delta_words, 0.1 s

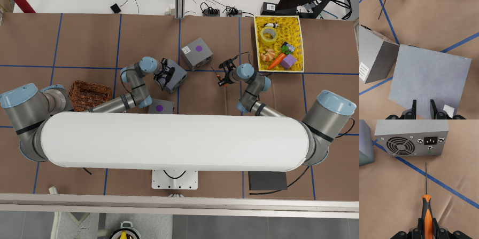R 281 1572 647, -21 96 20, 83 7 55, 23. L -78 1506 686, 21 93 31, -43 37 -82, 27. Camera 1627, 1 97 25, 100 -1 0

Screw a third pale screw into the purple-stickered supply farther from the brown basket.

R right 1 down 34 near 5 tipaway 2 tipright 4 close 23 L left 83 down 6 near 71 tipnear 7 ccw 13 tipleft 2 open 1
